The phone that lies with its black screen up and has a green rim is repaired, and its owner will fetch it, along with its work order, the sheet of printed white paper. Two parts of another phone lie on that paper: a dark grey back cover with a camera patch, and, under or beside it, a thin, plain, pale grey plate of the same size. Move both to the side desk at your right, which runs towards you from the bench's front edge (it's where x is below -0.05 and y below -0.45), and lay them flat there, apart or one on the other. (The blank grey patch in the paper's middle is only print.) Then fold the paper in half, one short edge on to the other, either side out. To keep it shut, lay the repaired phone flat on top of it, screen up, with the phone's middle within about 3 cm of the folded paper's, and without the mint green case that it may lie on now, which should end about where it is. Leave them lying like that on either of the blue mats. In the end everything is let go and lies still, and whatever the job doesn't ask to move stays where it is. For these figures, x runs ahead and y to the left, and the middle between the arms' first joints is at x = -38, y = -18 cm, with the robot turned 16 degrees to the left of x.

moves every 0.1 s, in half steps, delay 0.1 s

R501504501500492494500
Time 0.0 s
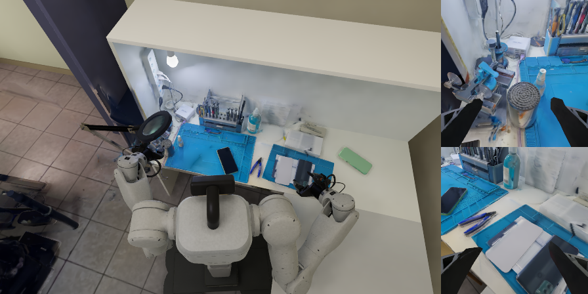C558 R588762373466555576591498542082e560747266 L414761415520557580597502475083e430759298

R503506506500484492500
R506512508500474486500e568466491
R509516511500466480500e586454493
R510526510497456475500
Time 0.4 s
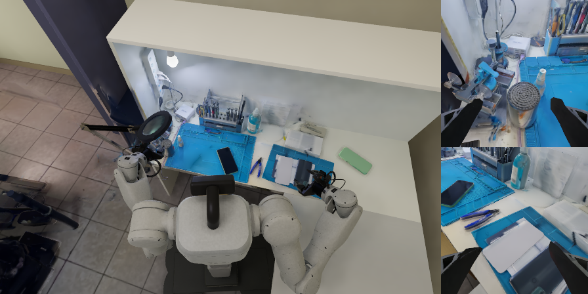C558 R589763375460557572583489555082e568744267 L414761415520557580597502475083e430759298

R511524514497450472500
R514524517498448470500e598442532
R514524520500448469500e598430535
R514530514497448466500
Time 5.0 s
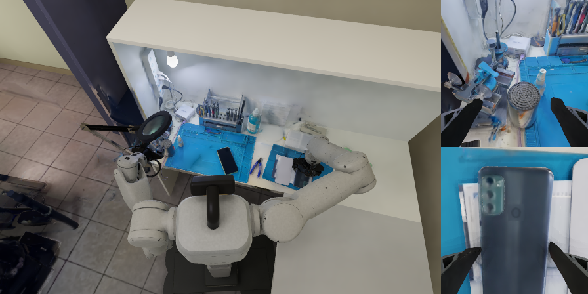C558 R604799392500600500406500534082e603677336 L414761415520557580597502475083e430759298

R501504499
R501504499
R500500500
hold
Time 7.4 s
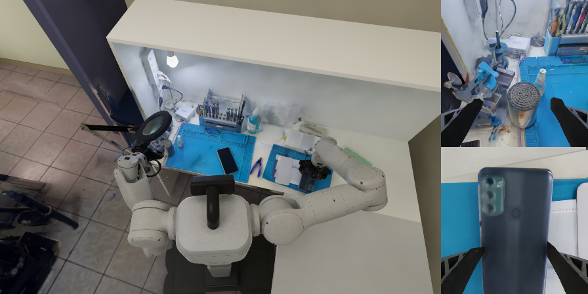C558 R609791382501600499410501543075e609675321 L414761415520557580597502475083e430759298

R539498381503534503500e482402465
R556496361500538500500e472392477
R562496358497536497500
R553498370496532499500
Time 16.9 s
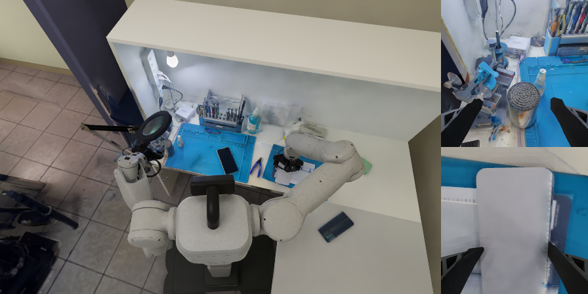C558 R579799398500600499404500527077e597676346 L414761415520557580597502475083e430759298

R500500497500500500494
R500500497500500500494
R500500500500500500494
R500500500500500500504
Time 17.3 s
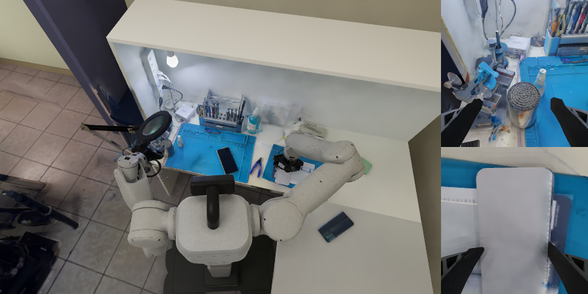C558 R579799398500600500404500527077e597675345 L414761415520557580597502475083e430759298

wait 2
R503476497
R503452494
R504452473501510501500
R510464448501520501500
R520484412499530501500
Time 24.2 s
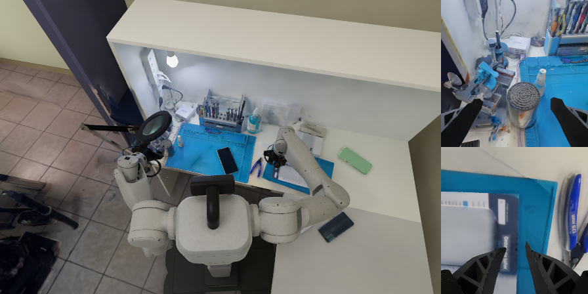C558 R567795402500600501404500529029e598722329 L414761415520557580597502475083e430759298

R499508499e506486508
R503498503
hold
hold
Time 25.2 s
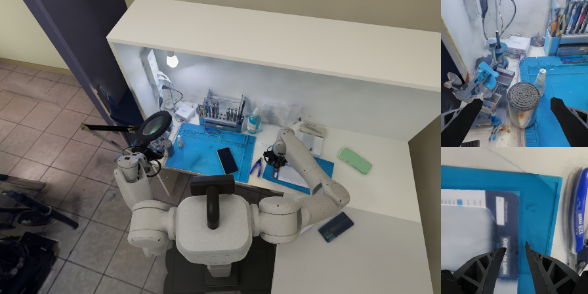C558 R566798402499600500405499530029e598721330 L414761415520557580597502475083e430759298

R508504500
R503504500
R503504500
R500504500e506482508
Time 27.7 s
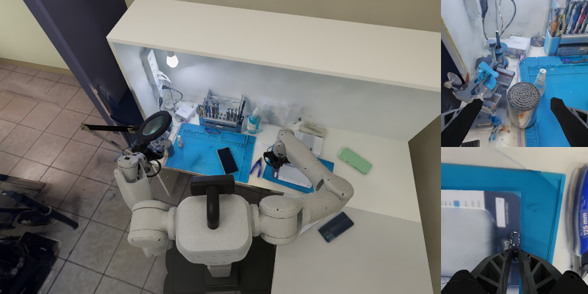C558 R567799402500600500405500531009e601715332 L414761415520557580597502475083e430759298

R479456510510498507492
R506442503517498514492
R538438493518500513492e548438440
R548440486516498513492
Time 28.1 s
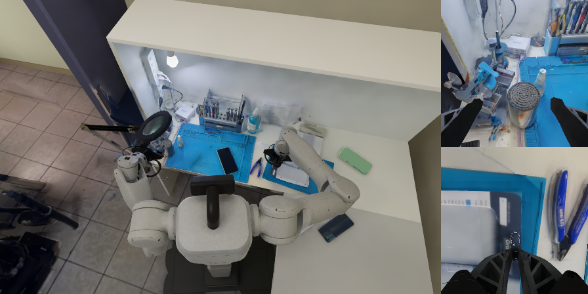C558 R566790402493599508405491531009e604710328 L414761415520557580597502475083e430759298

R559448483514498511492
R564454481511500511492
R569468476509500511492
R573476477509498511492
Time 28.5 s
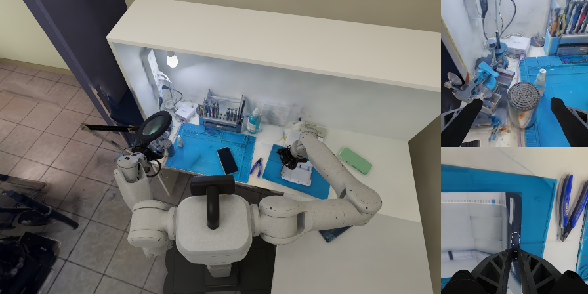C558 R577780399483597517406479528009e611697315 L414761415520557580597502475083e430759298

R579490474506500511492
R581498473503500511492
R579510471500500511492
R578518476500502511492
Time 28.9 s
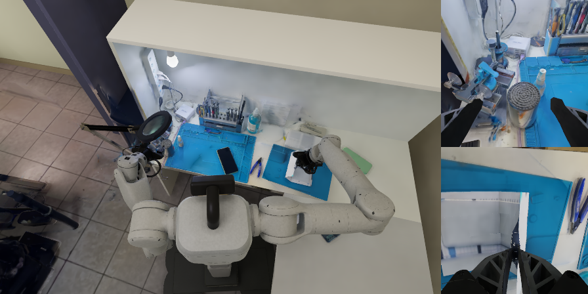C558 R592778394473594521408469525009e613688307 L414761415520557580597502475083e430759298

R575532476499502513492
R572540476497502514492
R559546480494502514492
R551548486494502511492
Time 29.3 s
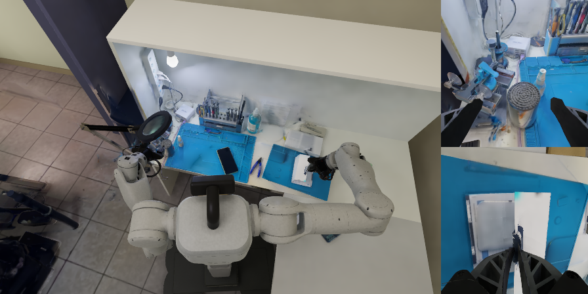C558 R606785389464591520412460525009e613689308 L414761415520557580597502475083e430759298

R537548491496502507492
R528548491493502504492
R516544496493500501492
R511538503494502500492
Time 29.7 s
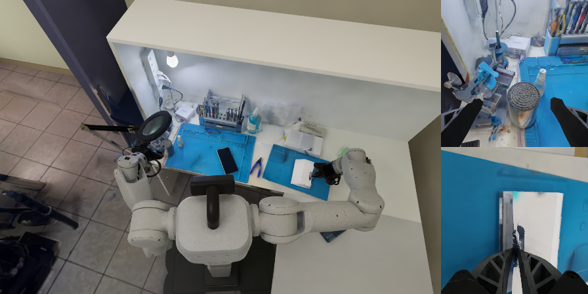C558 R613795386460590515414457527009e612696313 L414761415520557580597502475083e430759298

R504518504
R501504504
R500498506
R501498504
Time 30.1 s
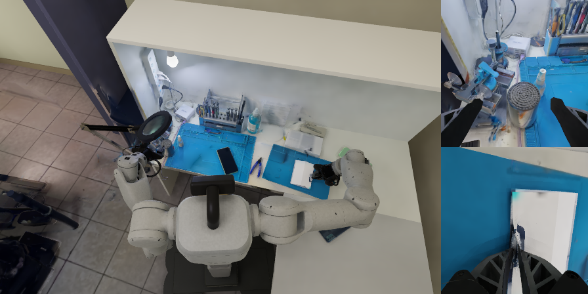C558 R614798386460591514414458528009e611699315 L414761415520557580597502475083e430759298

R500498506
R499498504
hold
hold
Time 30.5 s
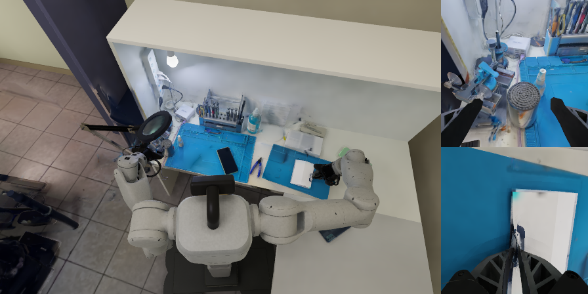C558 R614798386460591514414458528009e611700316 L414761415520557580597502475083e430759298

hold
R499500501500500500514
R500500500500500500513
R500500500499498501509
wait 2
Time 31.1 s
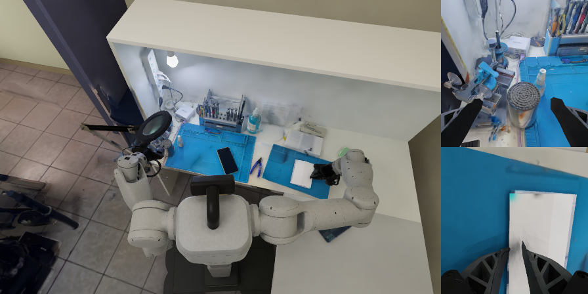C558 R614798386459590513414457528020e611699316 L414761415520557580597502475083e430759298

hold
R496474499500500500540
R492448500500500500540
R453450513500492494540
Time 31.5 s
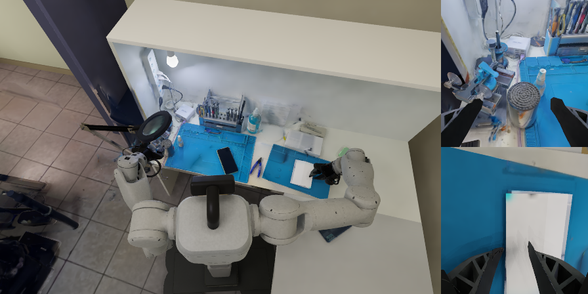C558 R613795386459590514414457528044e611697316 L414761415520557580597502475083e430759298

R414464521500482489529
R377474527500476489516
R371482530499478490505
R374488530500478489500
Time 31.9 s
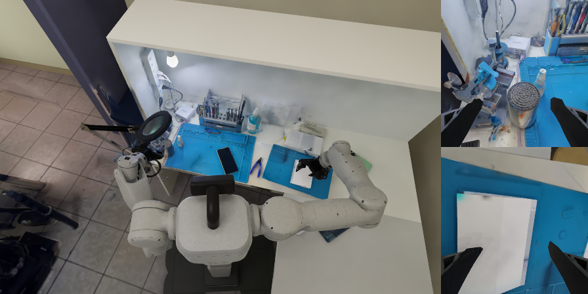C558 R597790390466594510409465520082e612691315 L414761415520557580597502475083e430759298

R378492529501478487500
R377492527500478489500
R377492527500478489500
R380494527501478487500e469478582
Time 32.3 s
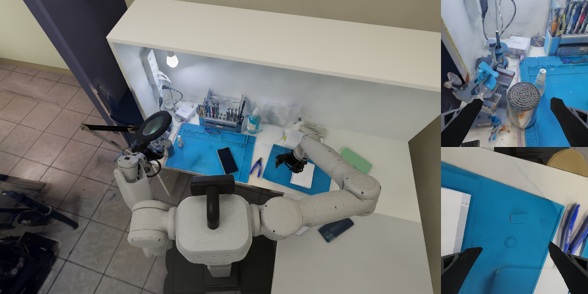C558 R572788396474596505404474506082e609689325 L414761415520557580597502475083e430759298

R381496526501478487500e459476589
R387494526500478486500
R387494526501480487500
R387494529501480487500
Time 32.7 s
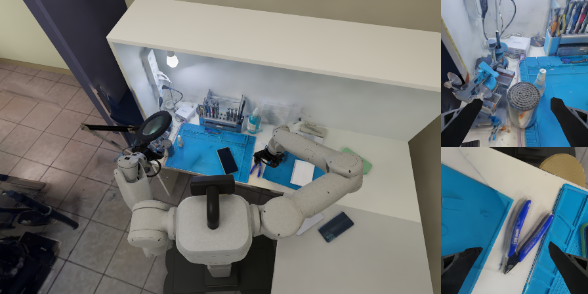C558 R547788401482598502402482492082e600686343 L414761415520557580597502475083e430759298

R387496529500480486500
R388496533503480486500
R391496533503480486500e404508571
R398498531503482486500e403516561
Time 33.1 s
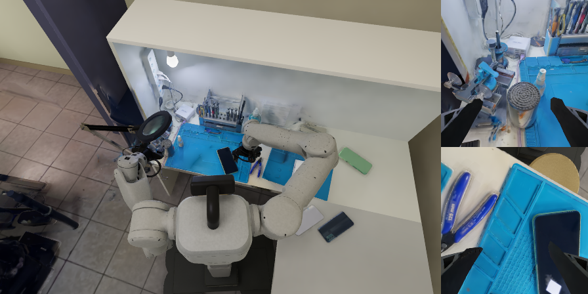C558 R522787406491600500403492477082e582685361 L414761415520557580597502475083e430759298

R400502530501482487500
R431516524501488490500
R458528523503494494500
R487538516
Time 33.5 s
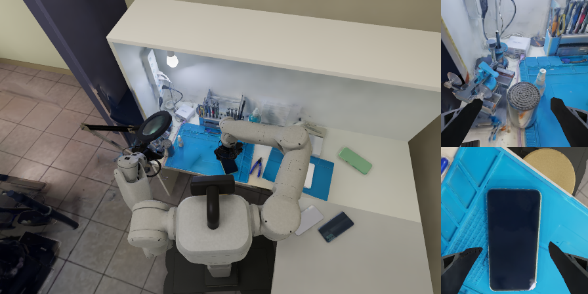C558 R503789409498600499406498467082e564688370 L414761415520557580597502475083e430759298

R497538511
R507522510
R509506508
R509498511
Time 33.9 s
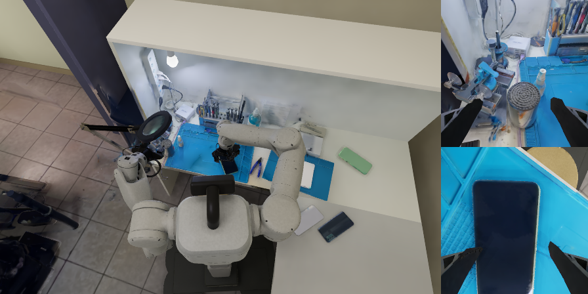C558 R501795410499600499406498466082e560692371 L414761415520557580597502475083e430759298

R509498511
R509498508
R506498508
R503498506
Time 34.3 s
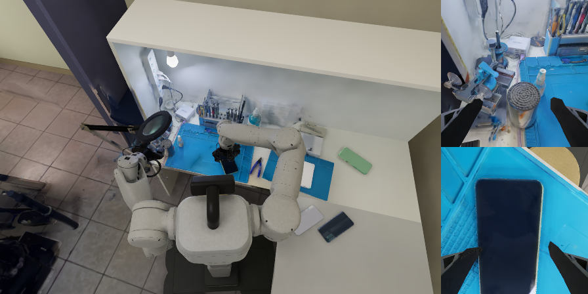C558 R502795411499600499406499467082e560692371 L414761415520557580597502475083e430759298

hold
hold
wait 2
R501502501
R503504503
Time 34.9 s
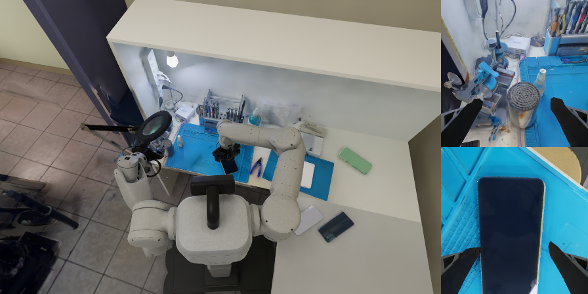C558 R502795411499600500406499467082e560692372 L414761415520557580597502475083e430759298

R503506503499502499500
R503508503
R504508501
R503508500500502500500
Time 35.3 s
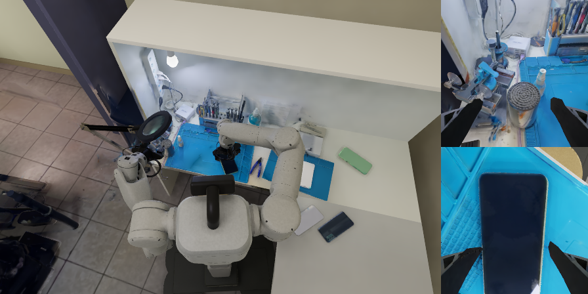C558 R503795412500600500405500467082e559692372 L414761415520557580597502475083e430759298

R501508499
R501508499e493492501
R501510499e492490503
R501506501
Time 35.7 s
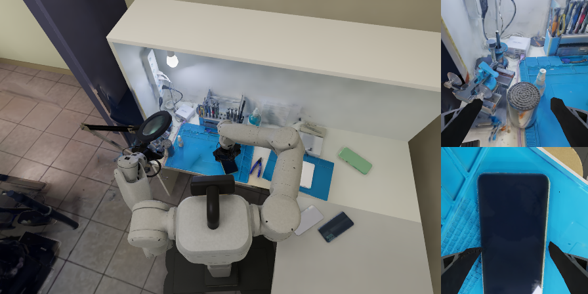C558 R503797412500600500405500468082e559692372 L414761415520557580597502475083e430759298

R501506501
R500506500
R501510499
R500510497
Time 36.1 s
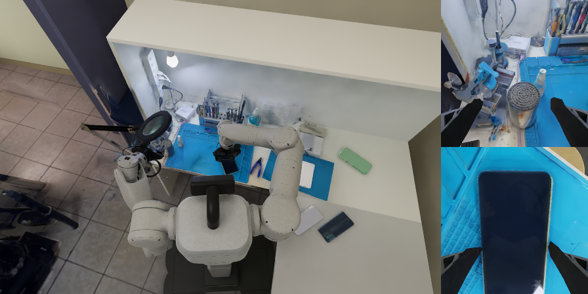C558 R503798413500600500405500468082e558692372 L414761415520557580597502475083e430759298

R499508499
R499508499
R501508499
R501506499e492492503
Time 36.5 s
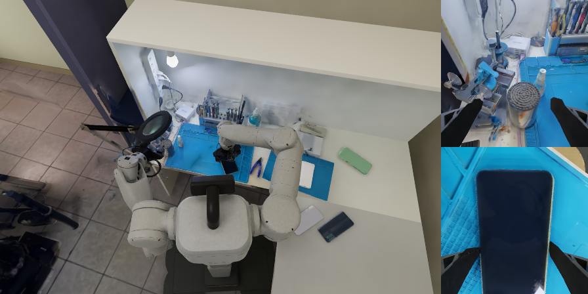C558 R503799412500600500405500468082e558692372 L414761415520557580597502475083e430759298

R501504499500500500493e492490503
R501500501501500499493
R500500500500500500486
R499500499500500500486
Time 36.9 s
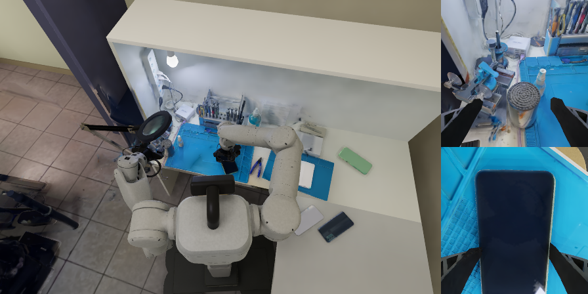C558 R503799412500600500405500468077e557691372 L414761415520557580597502475083e430759298

R499500499500500500493
R499500499500500500493
R499500499500500500493
hold
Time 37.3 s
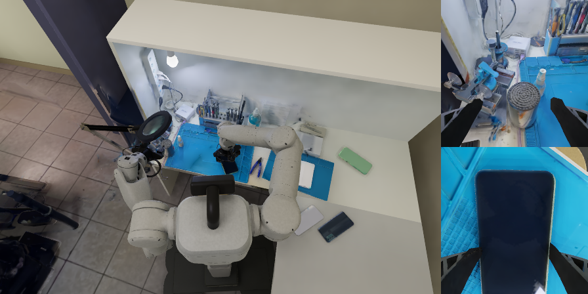C558 R503799412500600500405500468077e557691372 L414761415520557580597502475083e430759298

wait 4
R501476501
R503450500
R531444500501506501490
R557452494501512501490
R593476486500518500490
